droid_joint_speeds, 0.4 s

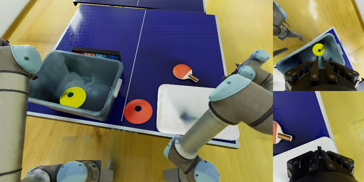R joints 46 -67 95 -113 -86 -194, 529 -605 96, -2 10 -99, -49 -87 -8, 0. L joints 96 -105 90 -85 -89 50, 398 486 428, 17 5 -98, 68 72 15, 15. Camera -3 5 979, 50 1 -87, 0 -100 -1

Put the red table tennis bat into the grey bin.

[0.10, 0.01, -0.04, -0.01, -0.04, -0.14, 1.00, 0.00, 0.00, 0.00, 0.00, 0.00, 0.00, 0.83]
